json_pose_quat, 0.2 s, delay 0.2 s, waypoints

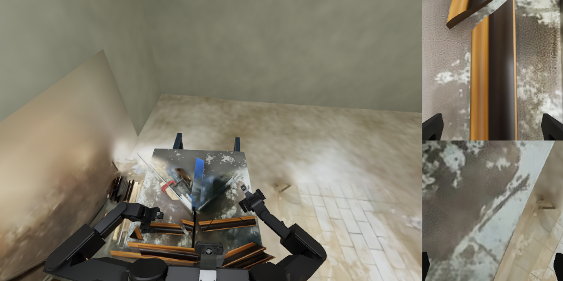R 449 -233 79, 59 0 -81, 48 -80 35, 99. L 284 281 71, -1 -51 -86, -100 2 -1, 80. Camera -65 0 1085, 70 1 -71, 4 -100 2
{"right": {"position": [0.449, -0.233, 0.079], "rotation": [0.097, 0.903, 0.297, 0.294], "gripper": 0.099}, "left": {"position": [0.284, 0.281, 0.071], "rotation": [0.186, 0.673, -0.691, 0.186], "gripper": 0.080}}

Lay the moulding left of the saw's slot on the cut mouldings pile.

{"right": {"position": [0.449, -0.231, 0.077], "rotation": [0.097, 0.903, 0.298, 0.294]}, "left": {"position": [0.282, 0.269, 0.040], "rotation": [0.185, 0.673, -0.693, 0.183]}}
